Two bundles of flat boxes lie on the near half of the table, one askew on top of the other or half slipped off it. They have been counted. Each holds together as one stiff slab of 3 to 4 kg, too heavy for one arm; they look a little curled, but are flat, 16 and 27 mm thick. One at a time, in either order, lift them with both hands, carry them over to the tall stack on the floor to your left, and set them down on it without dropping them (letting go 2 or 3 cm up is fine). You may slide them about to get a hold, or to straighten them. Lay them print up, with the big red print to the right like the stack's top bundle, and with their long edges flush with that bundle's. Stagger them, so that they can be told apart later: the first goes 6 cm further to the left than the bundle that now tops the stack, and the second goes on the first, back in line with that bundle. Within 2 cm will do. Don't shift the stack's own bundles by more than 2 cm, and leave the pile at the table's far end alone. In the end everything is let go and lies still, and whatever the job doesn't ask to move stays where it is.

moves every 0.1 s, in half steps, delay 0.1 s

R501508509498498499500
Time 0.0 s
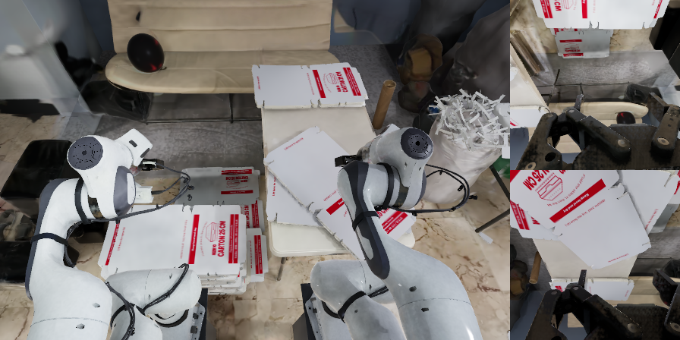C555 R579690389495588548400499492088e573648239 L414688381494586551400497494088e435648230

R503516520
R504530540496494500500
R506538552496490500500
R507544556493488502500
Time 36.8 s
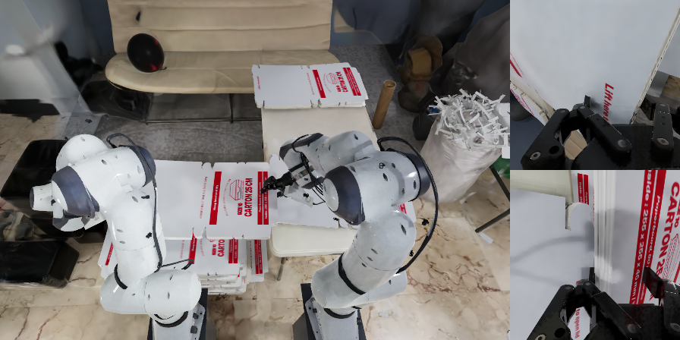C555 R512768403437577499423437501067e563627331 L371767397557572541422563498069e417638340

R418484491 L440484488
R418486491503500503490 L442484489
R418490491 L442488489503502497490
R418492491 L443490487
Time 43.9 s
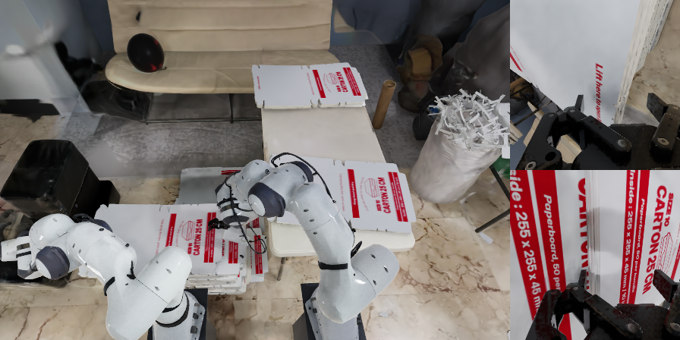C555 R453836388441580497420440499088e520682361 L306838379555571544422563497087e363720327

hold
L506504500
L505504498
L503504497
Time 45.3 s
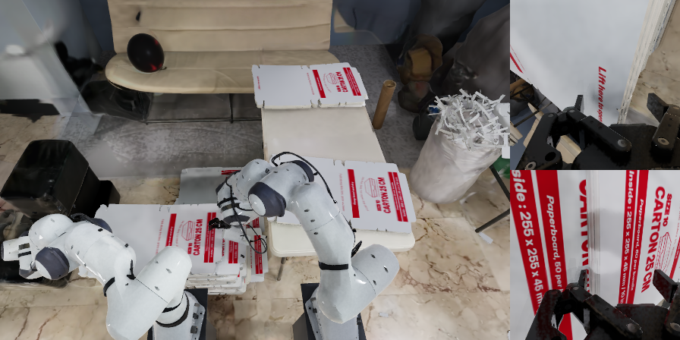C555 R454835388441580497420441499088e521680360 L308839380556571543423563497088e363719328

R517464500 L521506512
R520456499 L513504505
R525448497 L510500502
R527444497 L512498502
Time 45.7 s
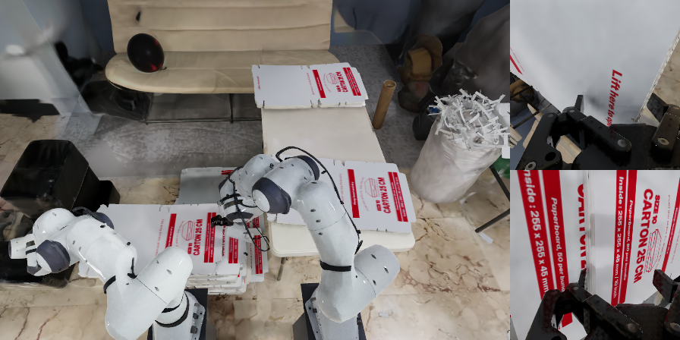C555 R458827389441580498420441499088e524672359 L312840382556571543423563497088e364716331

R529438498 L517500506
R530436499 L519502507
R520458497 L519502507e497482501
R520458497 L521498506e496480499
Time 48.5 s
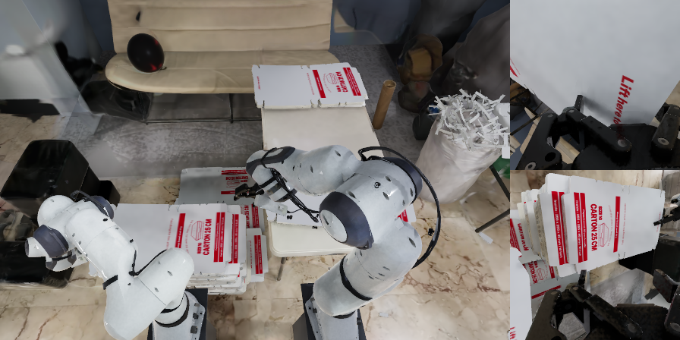C555 R488761389440580497420440499088e558624320 L326842383554573542421561496088e367703338

R508484501 L533490510502502494500e498484499
R506490502 L532492512503500493500e499486497
R506494502 L529488509503500493500
R507492503 L529488507502502494500
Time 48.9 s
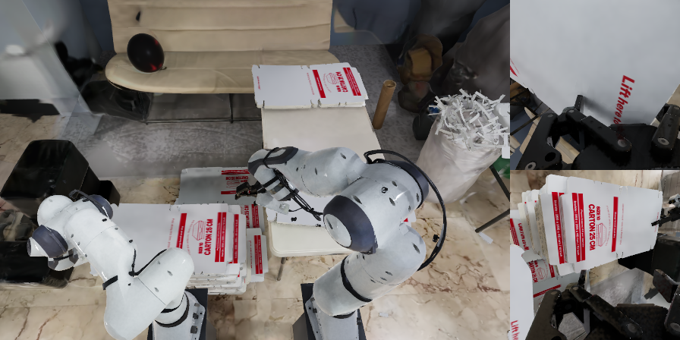C555 R489759389440580497420440499088e560623317 L328842384554573543421561495088e367702338

R506492502 L530488505502502494500
R504496501 L529490507502502494500
R502502501 L522488508504502495500
R501500503 L522492508504502495500
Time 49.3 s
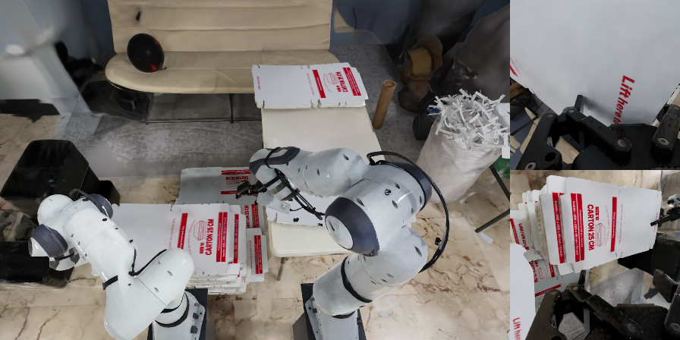C555 R490758389440580497420440499088e560623316 L329842384554573542421561495088e367701338

R500500500 L500500500500500500500
hold
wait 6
R512500502 L489498500
R522500504 L477496500
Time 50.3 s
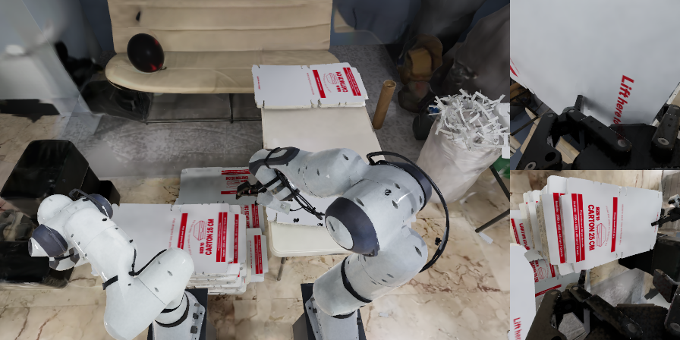C555 R490758389440580497420440499088e561623316 L329842384554573542421561495088e367701338

R540500507 L462482499498504499500
R552500509499500502500 L456468496
R560502510 L478446500496504499500
R560502510 L506436500
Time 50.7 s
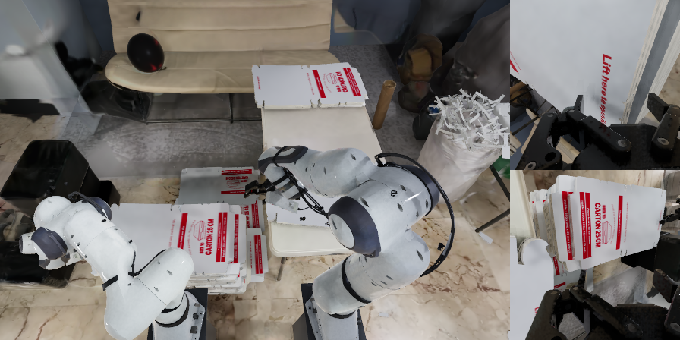C555 R500758391440580498420440499088e563622315 L322837384555573540421561496088e366701337

R556502510 L521432501496504500500
R556500510499502502500 L533442502495504502500
R557500508 L547454505
R557500507 L558460505497504501500
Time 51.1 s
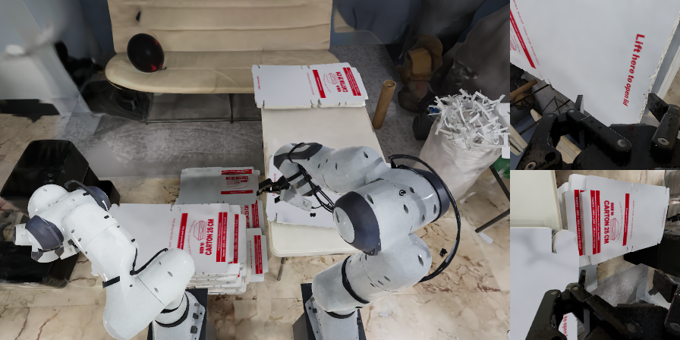C555 R512759393440580498420440501088e566622314 L327824385556574537421561497088e370689340

R557500508 L557460507
R558500511 L557460508497504501500
R558502511 L558464505
R558502511 L559466507496504500500
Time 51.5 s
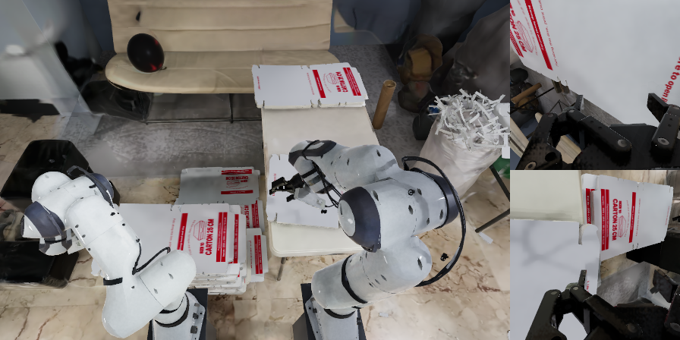C555 R525759395440580498420440501088e568622314 L339816387557575534421561498088e376676343

R558500511501500503500 L559466507
R557502513 L559466507497504501500e529446496
R557502513 L562466506497502501500e531446492
R557504513500500500500 L564468507496502500500
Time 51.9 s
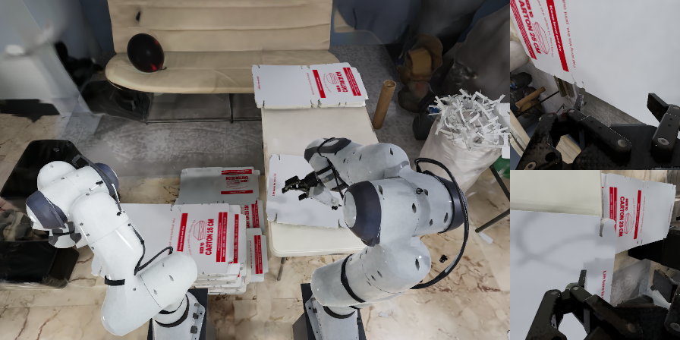C555 R537759397440580499420440501088e571622315 L352809390558575531421562499088e383666345

R557502513 L561470508497504501500
R558502511 L562472511497504503500
R557502513 L563472509497502501500
R557504513499502502500 L563470509497504501500
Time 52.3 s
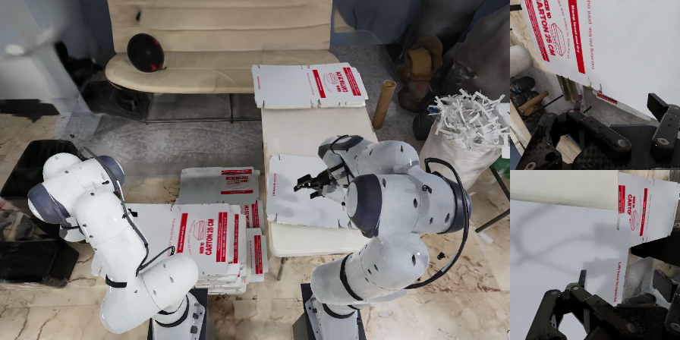C555 R549759399440580500420440501088e573622317 L365803392559576528421562499088e391657344

R557504513 L562474511
R560502512 L564476511496502500500
R559502514 L565476509496502500500
R559502514 L565476509497504501500
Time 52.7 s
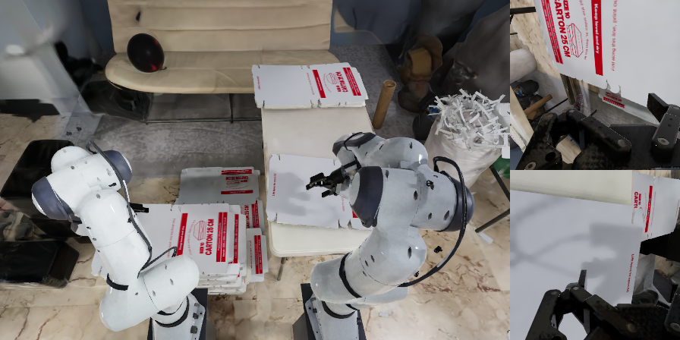C555 R562760402440580501420440502088e576623321 L378798394560576524421562500088e398650343

R557504513 L565476509497504501500
R558504511 L565478509
R560502512 L564480511497502501500
R560502512499502502500 L567480510497504501500
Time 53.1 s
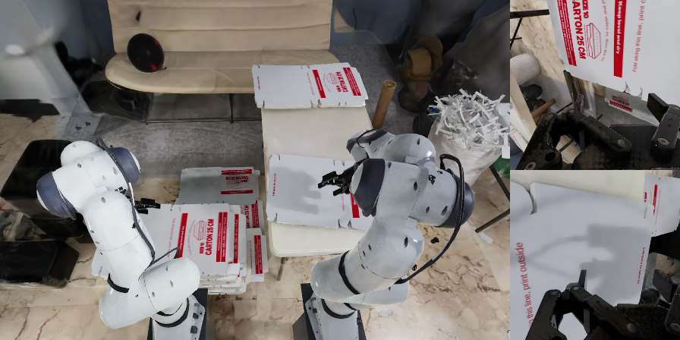C555 R574760404440580500420440502088e579625325 L392793397561577521422562501088e405644342

R559502514 L564482511
R558504511 L564482511497502501500
R559504514 L565484509497502501500
R559502514 L566484512497504501500
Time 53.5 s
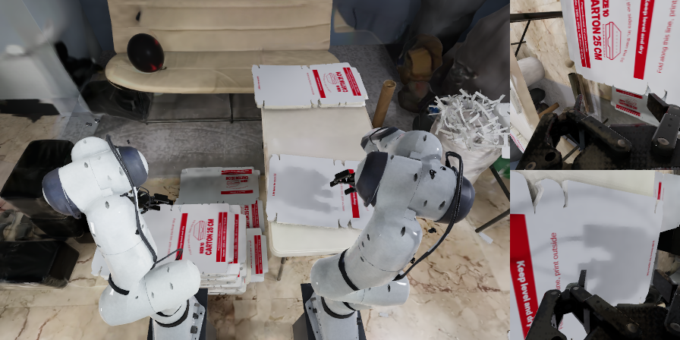C555 R587761406439579501421439504088e582627330 L406789399561577518422562501088e412640340

R559502514 L566484512
R560502512502500501500 L567486510497502501500
R560504512 L565486509497504501500
R560504512 L564488511
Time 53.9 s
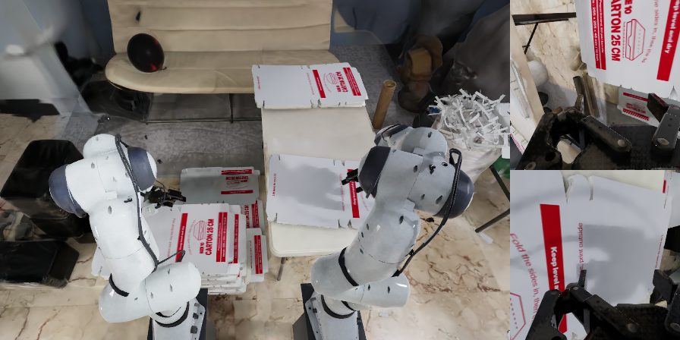C555 R599761408439579502421439504088e585629335 L421786402562577514422562502088e418637338

R559502514 L563488513497502501500
R559502514499500502500 L565490509497502501500
R560502512 L568490513497504501500
R560504512 L566490512497504501500
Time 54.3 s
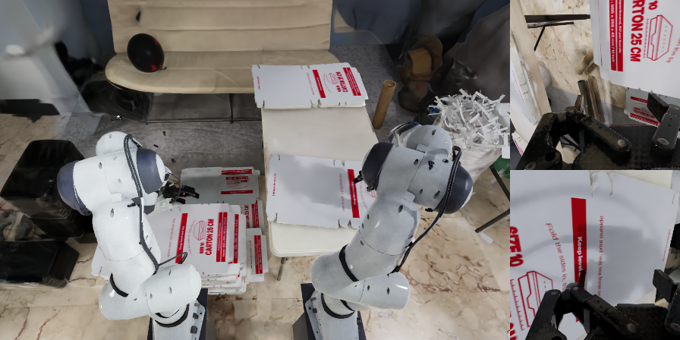C555 R612762411439579502421439504088e589633340 L435784405562577511422563503088e423635338

R559502514 L564492511
R559502514500500500500 L565490514497502501500
R560502512 L566492512
R558504511 L565492514497504501500
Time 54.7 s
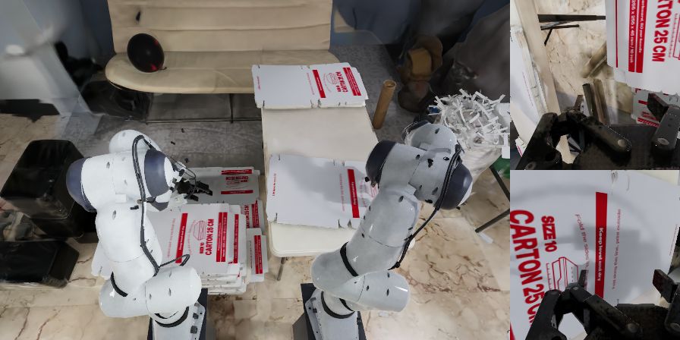C555 R624762413439579503421439505088e594638345 L450782407563578508422563503088e428635338

R560504512 L565494514
R561502514499500502500 L565496514497504501500
R560502512 L565498514
R559502514e537532514 L565498516497504501500
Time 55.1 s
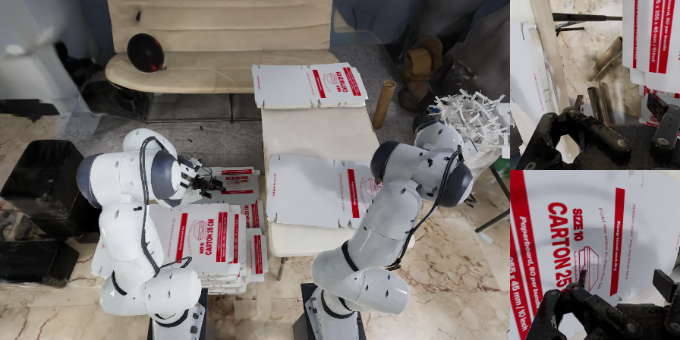C555 R637763415439579503421439506088e600644349 L464781410563578504422563504088e433635338

R559502514502500501500e538532512 L565500516
R559502514 L565500516497504501500
R560502512 L565502514
R558504515 L565500514497504501500
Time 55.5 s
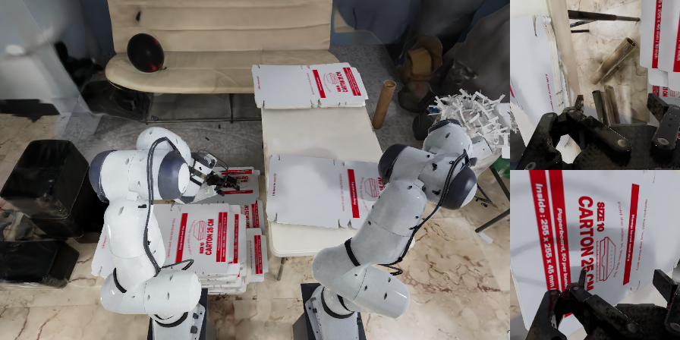C555 R649763417439579504421439506088e607650352 L479780413563578501422563505088e437637341

R558504515 L563502513
R555508512499502502500 L560502516497504501500
R544510512 L553502513
R536512511 L543502512497502501500
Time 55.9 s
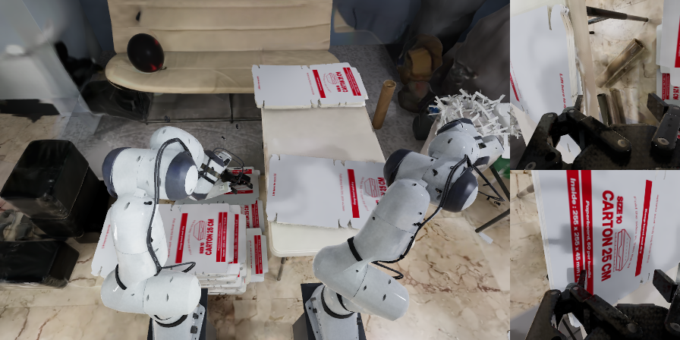C555 R661764419439579504421439507088e614658354 L493781415563578498422563506088e441639343

R527508512 L531500508
R522506510 L525500507
R512504507 L513500505
R507504505 L507502503500502500500
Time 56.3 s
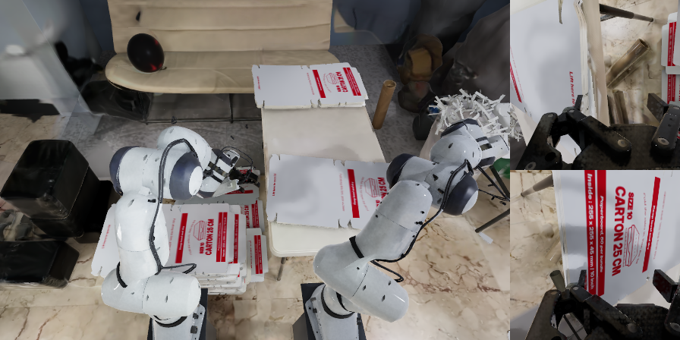C555 R667766421439579504422438507088e618664355 L500780417563578497422563505088e444640345

R505504504 L506502502
R505508504 L511500504
R505512504 L513500505
R504514506 L514500503
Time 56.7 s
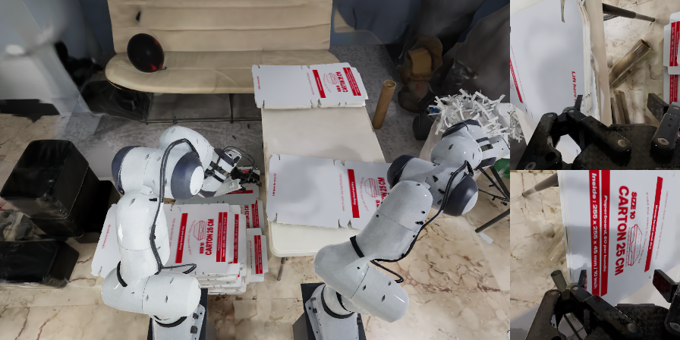C555 R668767421438579504422438507088e619666356 L502781417563577496423563506088e444641345

R504512506 L512502502499502502500
R505512504 L513502505
R503508503 L509500505
R500504504
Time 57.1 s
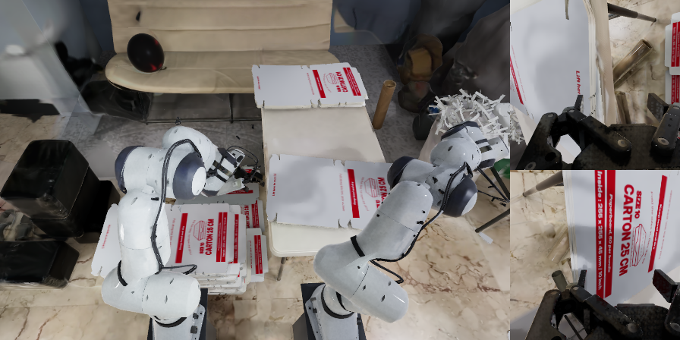C555 R669769421438579504422438507088e620668356 L504781418563578495423563506088e445642346

R500502504
R500502504
hold
hold
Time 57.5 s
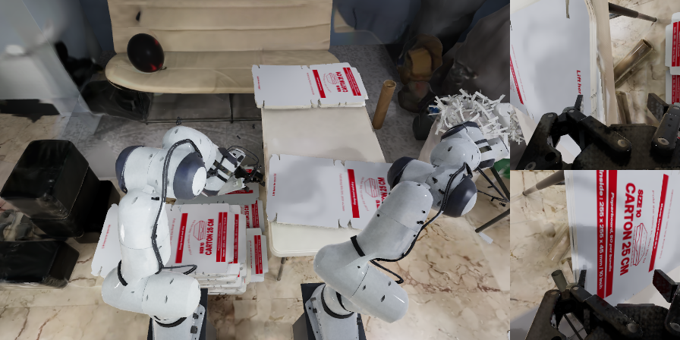C555 R669770421438579504422438507088e621669356 L505781418563578495423563506088e446642346

hold
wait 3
R500508500
R498514499
R499532502
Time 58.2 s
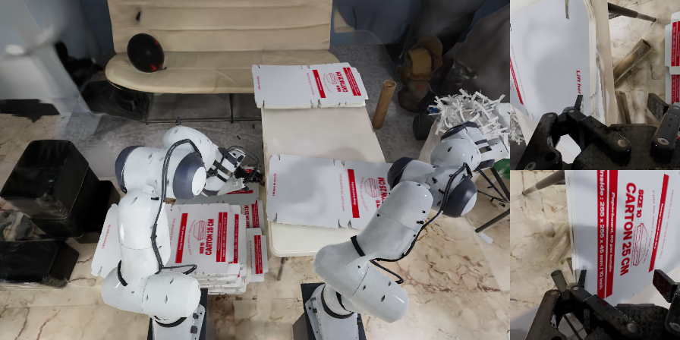C555 R669770421438578504422438507088e621670356 L504781418563578495422563506088e445642346

R499542502
R499554504
R499556504
R494550504
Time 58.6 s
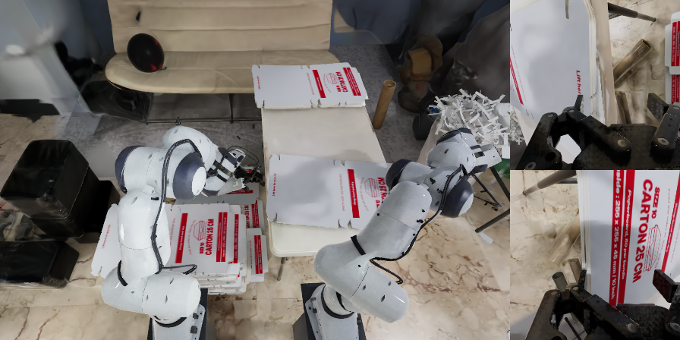C555 R668780421438578504422438507088e622674358 L504781418563578495422563506088e445642346

R490544503
R490528503503500499460
R490518503503500499460
R493506502500502500460
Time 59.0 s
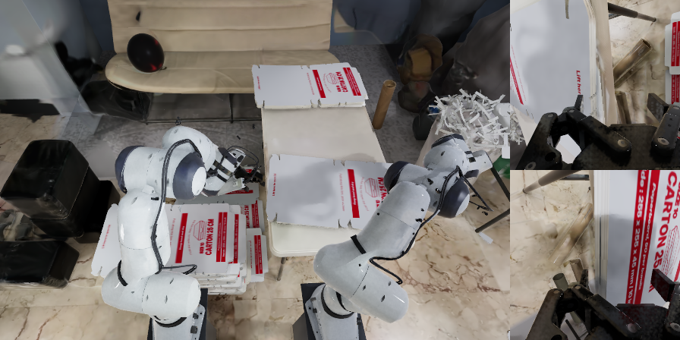C555 R667788422438578504422438506080e622677359 L504781418563578495422563506088e445642346

R496500500500502500460
R500498500500500500460
R497498501500500500460
R497494501499500497460
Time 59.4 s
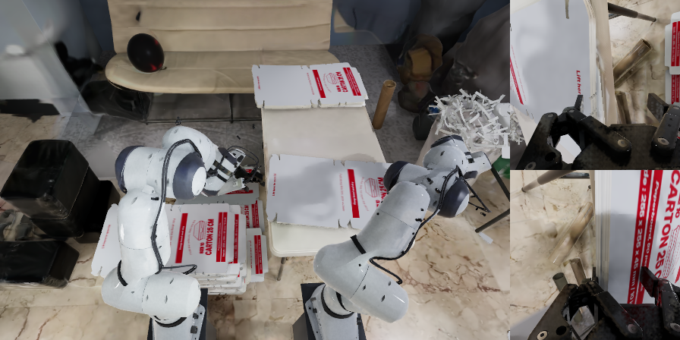C555 R666789422438578505422438506060e622677359 L504781418563578495422563506088e445642346

R497488501499500497460
R497476501500500496490
R497464501498500493490
R497454501499500491490
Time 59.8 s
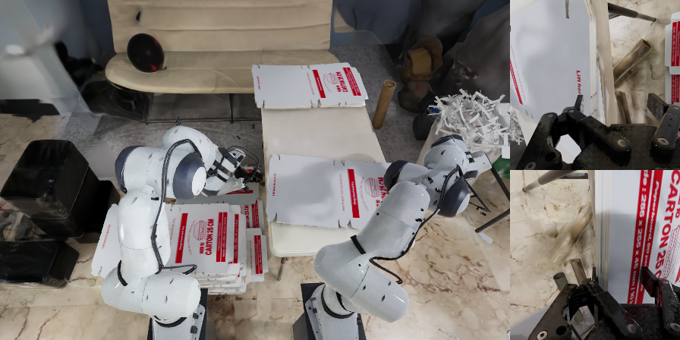C555 R666787422439579505421439506060e621675359 L504781418563578495422563506088e445642346

R497454501497500490490
R495458502499500491490
R493462502498500493490
R487470500498500495490
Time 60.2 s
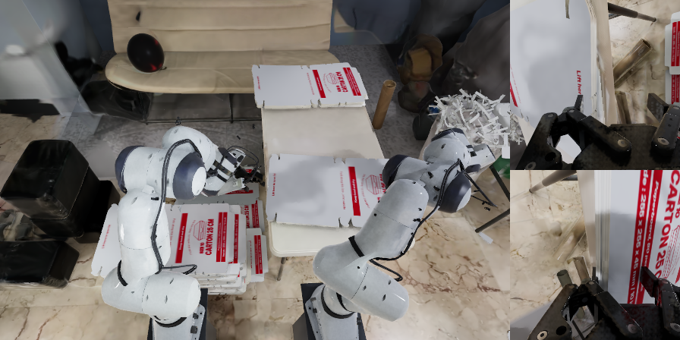C555 R666779422443582505418443506060e617668358 L504781418563578495422563506088e445642346

R483478500
R478488500
R478490502
R478488502
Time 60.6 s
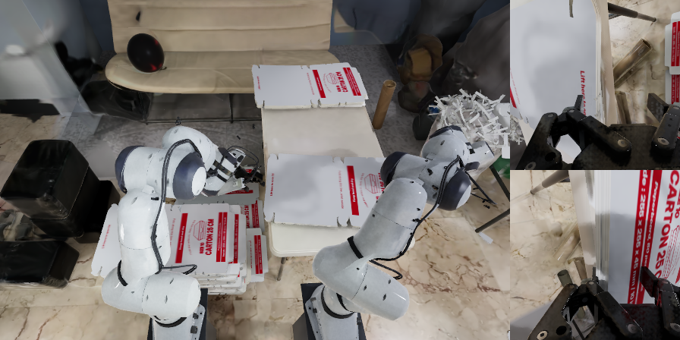C555 R664777422444583504417444507060e615664358 L504781418563578495422563506088e445642346

R478488502
R478488502
R478490502
R478490502
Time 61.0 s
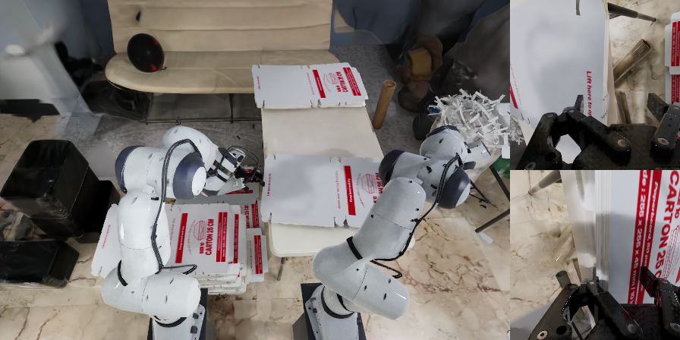C555 R660777421444583504417444507059e613662358 L504781418563578495422563506088e445642346

R476490502
R476490502
R475490503
R475488503
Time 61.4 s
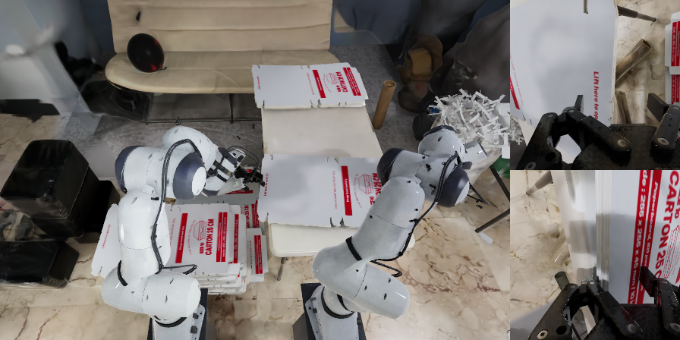C555 R657777421445583504417444507059e611660358 L504781418563578495422563506088e445642346

R478488502
R484490503
R484490503
R482490504
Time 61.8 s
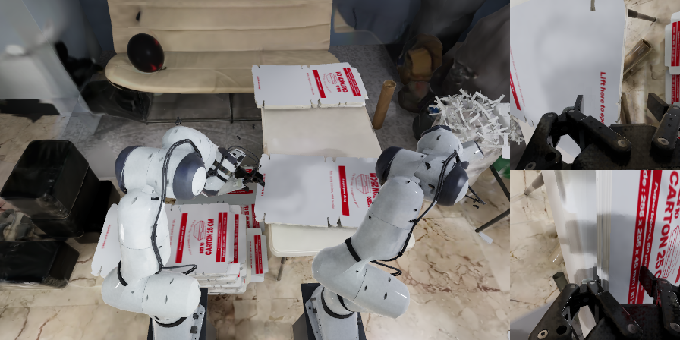C555 R654777421445583504417444507058e609658358 L504781418563578495422563506088e445642346

R482490504
R482490504
R484492503
R489490502
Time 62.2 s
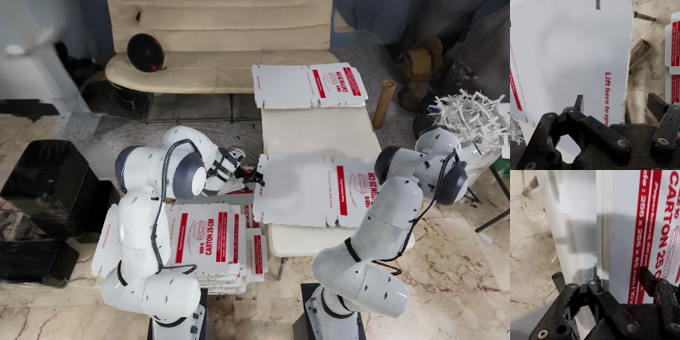C555 R652777421444583504417444507058e608657358 L504781418563578495422563506088e445642346

R490490505
R492490505
R492492504
R492492504
R492492504
R492490504
R492490504
R492492504 L507508498500500496500
R492492504 L513516499500500494500
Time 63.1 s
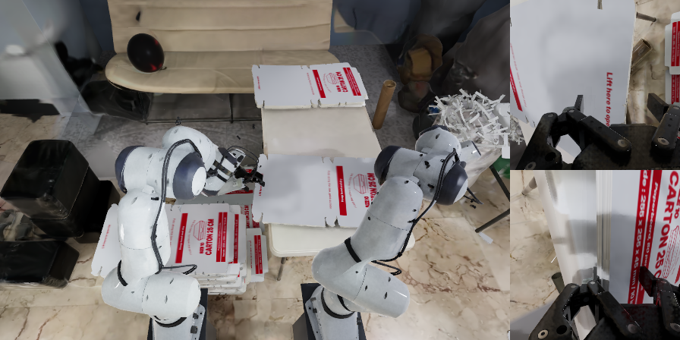C555 R652777421445583504417444507058e608657357 L505781418563578495423563506088e445643347

R492492504 L523532502500500487500
R494490504 L530540505501500485500
R494490504 L526534505502500490460
R494490504 L516524504501500496460
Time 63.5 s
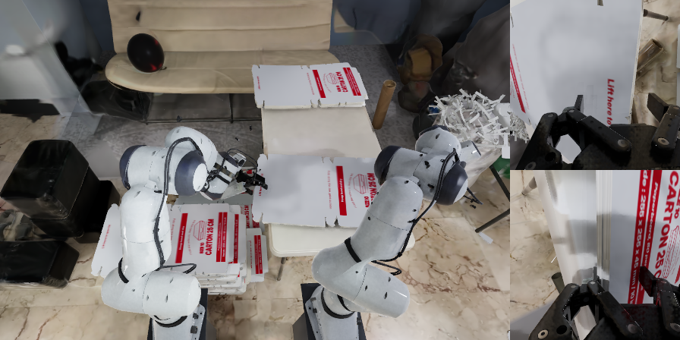C555 R652777421445583504417444507058e608657357 L509787417568573495427569506087e445647351

R494490504 L509508504500500500460
R494490504 L504506501500500500460
R494490504 L500504504500500500460
R494490504 L499504504500500500460
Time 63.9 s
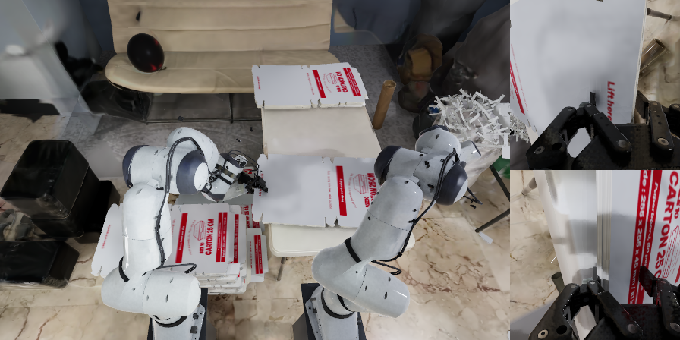C555 R652777421445583504417444507058e608657357 L511789417569572495428569506056e445649353

R494490504 L501500503502500501460
R494488504 L501494503501500503460
R492486504 L501482503
R492482505501500503490 L501470503500500504490
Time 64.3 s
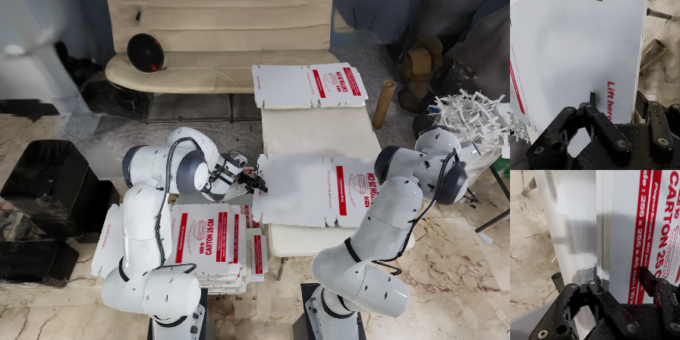C555 R652777421444583504417444507058e608657357 L510789417569572495428569507056e445648352

R493476506500500504490 L503454503500498506490
R496472505502500507490 L509444504502500507490
R499478504 L511460504
R496482505 L509468504
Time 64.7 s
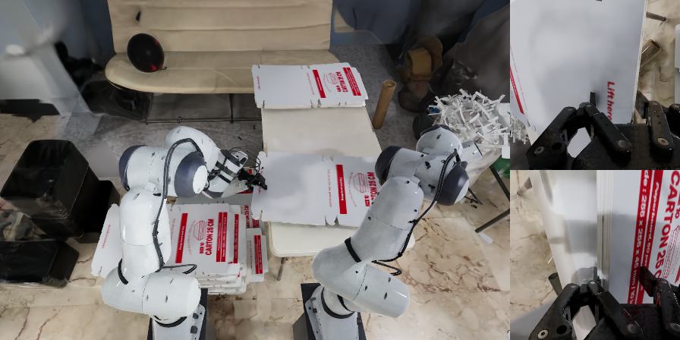C555 R651776421442581504419442507058e608657357 L510782417566575495425566506056e446644348

R493482506500500504490 L509468504501498503490
R493478508 L509460505
R496480505 L511466504
R496482505 L511474504499500502490
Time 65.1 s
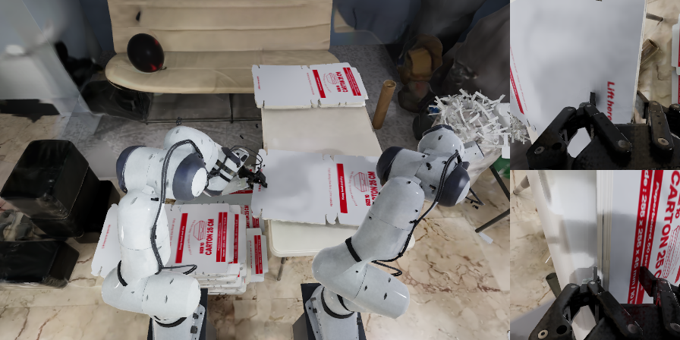C555 R651775421440580505420440507058e609657357 L509778417564576495424564507056e446641345

R494484504499500502490 L511474504
R493482506 L511468504
R495480507501500503490 L513466505
R494484504 L514472503
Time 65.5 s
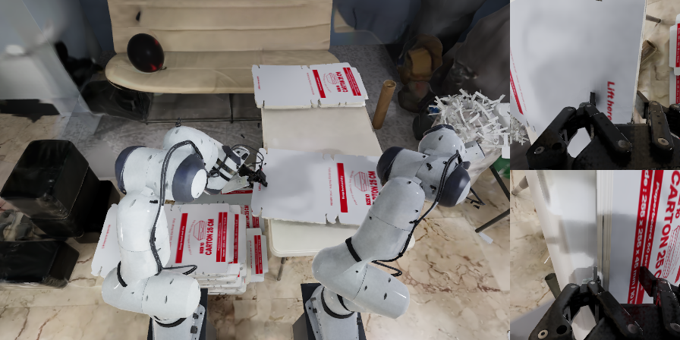C555 R651774421440580504421440507058e610657357 L509776417563578495423563506056e446640344

R494484504 L514474503500500500490
R494484504501500503490 L514472503
R493484506 L514474503
R495484507 L514478503
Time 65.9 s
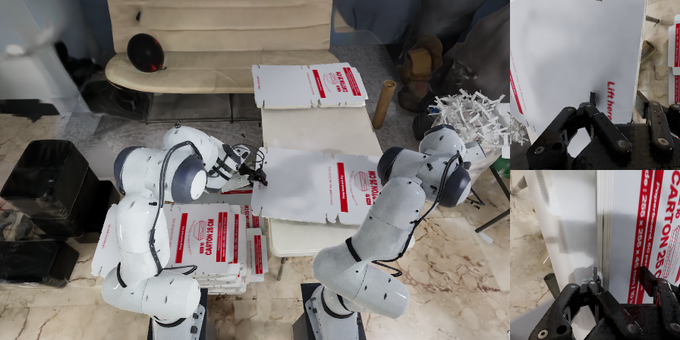C555 R651774421439579505421439507058e610657357 L509775417562578495422562506056e446639343

R495486507 L514482503
R495486507 L514482503
R495486507 L514482503
R495486507 L514482503
R495484507 L514482503
R495484507 L514482503
R482484504 L502482501
R470484501 L488482498
R444484496 L465480491
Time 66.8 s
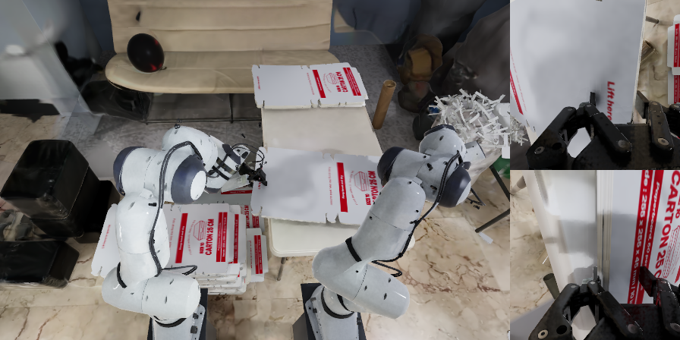C555 R650774421439579505421439507058e609657356 L508774417562578495422562506056e446639342

R429482495 L449480487501498498490
R423482495502498501490 L442480485
R424484493 L444482485
R428484492 L447482487
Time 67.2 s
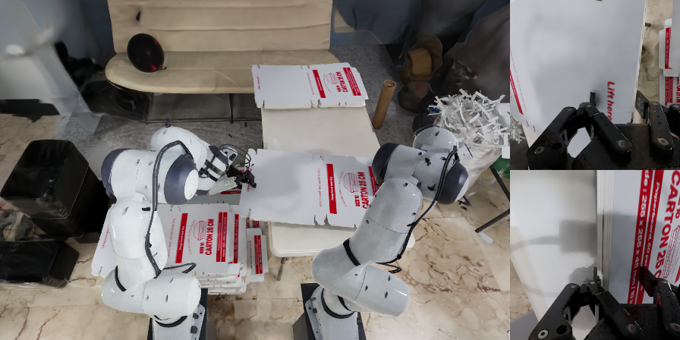C555 R637774419439579504421439506058e603650355 L495774414562578495422562505056e442636339

R426484492 L447482487501498498490
R426482493502498501490 L445482486
R425484495 L445482488
R424484493 L444484490
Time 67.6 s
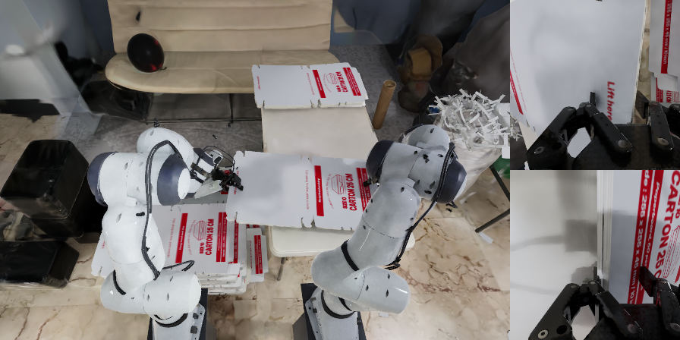C555 R623773417439579503421439505058e596644351 L481774410562578496422562504056e438633336

R424484491 L444484490
R426484492 L445482486501498498490
R426484493500498500490 L445482486
R425484495 L445482488
